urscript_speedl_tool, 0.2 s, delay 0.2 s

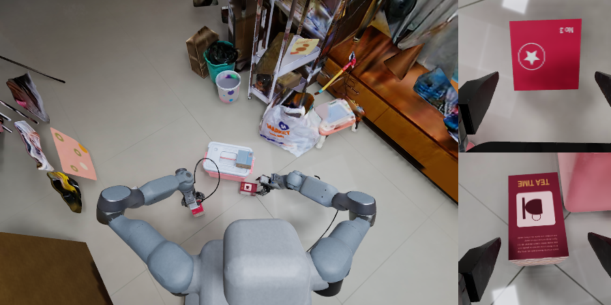R 143 1391 413, -63 77 12, 18 -1 98, 81. L -216 1363 299, 6 99 -16, -94 1 -34, 86. Camera 1492, -1 91 42, 100 1 0

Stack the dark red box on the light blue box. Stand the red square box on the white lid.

speedl(in_tool([0.006, -0.002, 0.115, 0.00, 0.00, 0.00]), a=5) # right
rq_move(49) # right
speedl(in_tool([0.004, 0.003, 0.111, 0.00, 0.00, 0.00]), a=5) # left
rq_move(35) # left
